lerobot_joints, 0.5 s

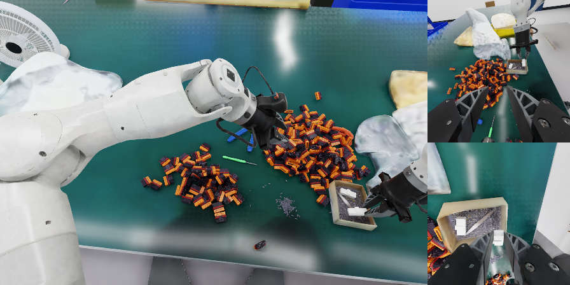R joints -132 49 80 -80 -112 18 -65, 344 -396 82, -19 29 -94, -97 9 22, 17. L joints -16 -61 9 -89 -76 33 -32, 461 -119 260, 13 -74 -66, -99 -7 -11, 34. Camera 98 28 724, 56 6 -82, 10 -100 0
{"right_j1.pos": -132.4, "right_j2.pos": 49.0, "right_j3.pos": 79.6, "right_j4.pos": -80.5, "right_j5.pos": -112.0, "right_j6.pos": 17.8, "right_j7.pos": -65.1, "right_grip.pos": 22, "left_j1.pos": -15.8, "left_j2.pos": -61.4, "left_j3.pos": 9.1, "left_j4.pos": -88.7, "left_j5.pos": -76.3, "left_j6.pos": 33.0, "left_j7.pos": -31.5, "left_grip.pos": 43}

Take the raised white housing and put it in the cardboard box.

{"right_j1.pos": -132.5, "right_j2.pos": 49.0, "right_j3.pos": 79.7, "right_j4.pos": -80.4, "right_j5.pos": -112.0, "right_j6.pos": 17.8, "right_j7.pos": -65.1, "right_grip.pos": 0, "left_j1.pos": -13.5, "left_j2.pos": -60.1, "left_j3.pos": 13.9, "left_j4.pos": -83.0, "left_j5.pos": -88.1, "left_j6.pos": 27.3, "left_j7.pos": -22.7, "left_grip.pos": 43}
